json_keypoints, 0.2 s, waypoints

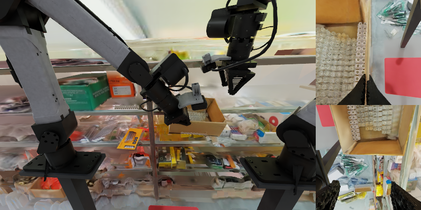R 164 -199 498, 17 0 -99, 98 -6 17, 67. L 124 -62 384, 26 -59 -77, -95 -2 -31, 3. Camera -245 1 598, 93 9 -37, 8 -100 -4
{"right": {"points": [143.4, -198.5, 616.3, 121.2, -195.9, 490.7, 206.3, -201.5, 505.3]}, "left": {"points": [92.8, 8.2, 475.5, 113.5, -62.4, 380.0, 135.3, -61.9, 387.2]}}

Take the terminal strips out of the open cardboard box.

{"right": {"points": [149.9, -176.6, 612.6, 138.5, -180.6, 485.4, 222.4, -190.5, 508.3]}, "left": {"points": [93.2, 7.0, 491.6, 120.5, -71.5, 404.5, 139.2, -70.0, 411.3]}}
